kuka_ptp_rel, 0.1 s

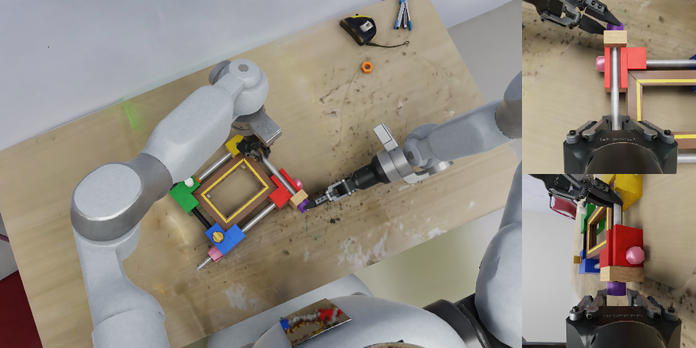R joints -2 43 -115 76 121 -4 -54, 275 -139 46, 1 91 -42, 13 -41 -90, 30. L joints -1 -89 78 -53 0 -19 68, 418 -91 46, -25 -7 -97, -27 96 0, 13. Camera 145 41 1239, 20 -9 -98, -42 -91 0

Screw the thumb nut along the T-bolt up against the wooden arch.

R: PTP_REL {A1 -1.18, A2 0.79, A3 0.53, A4 -1.85, A5 0.19, A6 -0.78, A7 -2.72}
R: GRIP(20.5)
L: GRIP(0.0)
